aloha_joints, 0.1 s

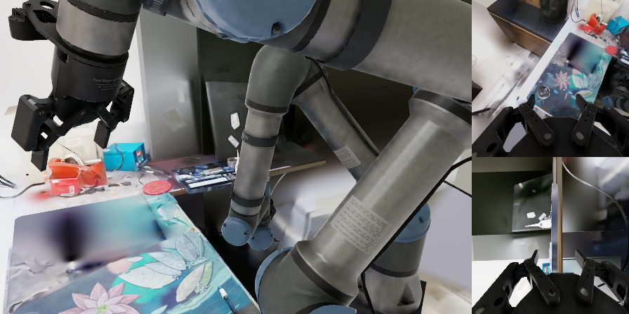R joints -79 -131 -128 -101 -35 -89, 562 -449 3, 72 -69 -1, 1 2 -100, 80. L joints -44 -54 -111 -84 71 40, 376 265 420, 47 0 -88, 1 -100 0, 88. Camera -49 529 596, 49 -79 -37, -85 -52 0
[-0.775, -0.944, -1.935, -1.468, 1.231, 0.705, 1.00, -1.381, -2.292, -2.240, -1.755, -0.615, -1.560, 0.92]

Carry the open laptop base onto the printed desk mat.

[-0.775, -0.944, -1.935, -1.468, 1.231, 0.705, 1.00, -1.412, -2.301, -2.206, -1.782, -0.648, -1.561, 0.90]
